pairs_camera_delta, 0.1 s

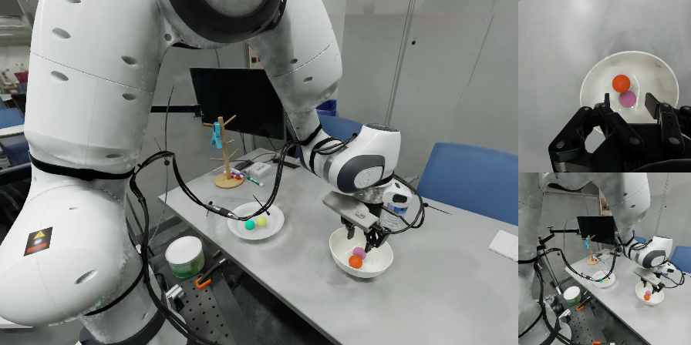R 289 202 647, 8 87 49, -50 -39 77, 56. Camera 625, -6 -87 -49

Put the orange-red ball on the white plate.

position x=+2 y=+1 z=+3 rotation rx=+0.3 ry=-0.5 rz=+0.6 grip=+1
